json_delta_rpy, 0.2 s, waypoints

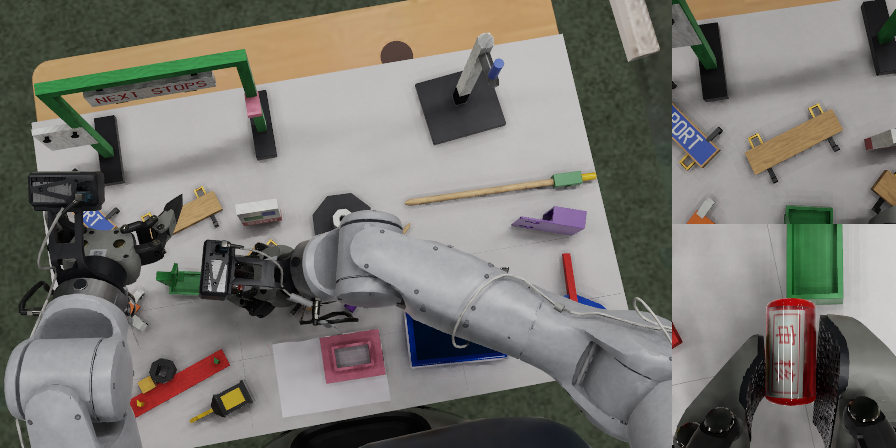R 357 149 68, 7 75 -65, 97 -21 -14, 20. L 453 233 259, 80 -14 -58, -15 -99 3, 121. Camera 225 27 1186, 17 -3 -99, -17 -98 0

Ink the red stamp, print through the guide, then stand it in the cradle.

{"right": {"position": {"x": 13.9, "y": 20.3, "z": -3.9}, "rotation": {"roll": 1.5, "pitch": 0.9, "yaw": -1.4}, "grip": 0.00}}
